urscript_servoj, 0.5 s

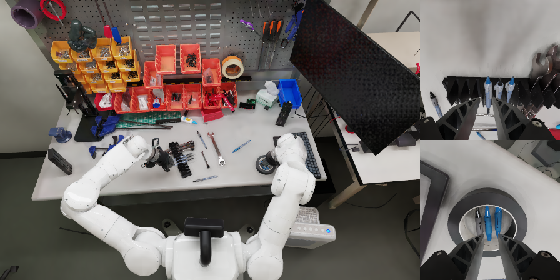R joints 51 -77 -103 -85 -55 -19 -41, 508 -293 48, 20 14 -97, -57 82 0, 17. L joints -49 -35 63 -96 104 -25 43, 468 204 63, 22 -44 -87, 89 46 -1, 16. Camera -103 -26 1216, 53 3 -85, 6 -100 0
servoj([0.8831, -1.3459, -1.7942, -1.4873, -0.9588, -0.3304, -0.7132]) # right
rq_move(201) # right
servoj([-0.8502, -0.6120, 1.1017, -1.6755, 1.8122, -0.4319, 0.7472]) # left
rq_move(207) # left

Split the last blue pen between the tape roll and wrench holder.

servoj([0.8507, -1.4878, -1.7195, -1.4387, -0.4904, -0.6506, -0.4483]) # right
rq_move(183) # right
servoj([-0.9107, -0.6226, 1.0940, -1.6540, 1.8112, -0.4701, 0.8056]) # left
rq_move(210) # left
